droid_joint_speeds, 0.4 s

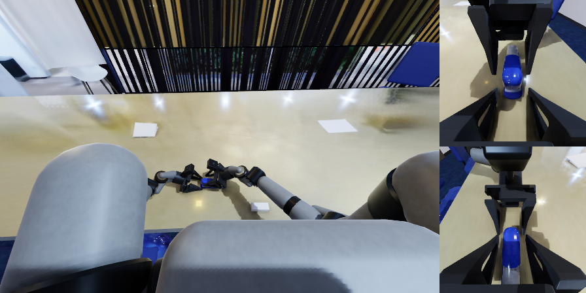R joints -2 14 -35 -87 -16 7 -53, 443 121 44, 2 85 -53, 100 -2 -1, 49. L joints -7 29 -15 -56 3 -37 -79, 440 155 14, -2 -89 -46, -100 2 1, 54. Torso joints 695. Base. Camera 65 60 672, 69 0 -72, 0 -100 0

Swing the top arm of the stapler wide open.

[0.00, -0.08, 0.00, 0.15, -0.05, -0.08, 0.02, 0.45, 0.00, -0.04, 0.00, 0.03, -0.01, -0.01, 0.01, 0.39, 0.000, 0.000, 0.000, 0.000]
